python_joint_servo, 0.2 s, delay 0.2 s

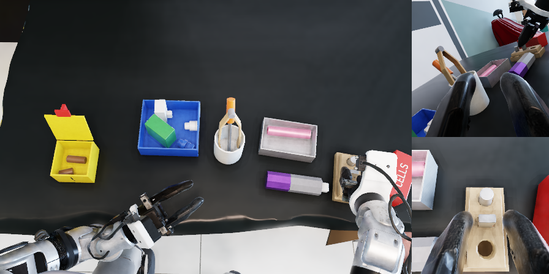R joints -21 -42 -3 15 27 47 15, 360 -291 55, 73 4 -68, 5 -100 0, 26. L joints -15 26 -59 34 11 -56 30, 237 1 92, 66 -72 20, -62 -67 -41, 21. Camera 91 -61 740, 37 9 -92, 24 -97 0
right.servo_j([-0.365, -0.736, -0.058, 0.263, 0.465, 0.816, 0.258])
right.gripper.move(0.026)
left.servo_j([-0.257, 0.458, -1.026, 0.598, 0.192, -0.980, 0.518])
left.gripper.move(0.021)

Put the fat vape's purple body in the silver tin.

right.servo_j([-0.404, -0.948, -0.007, 0.036, 0.528, 1.043, 0.398])
left.gripper.move(0.022)
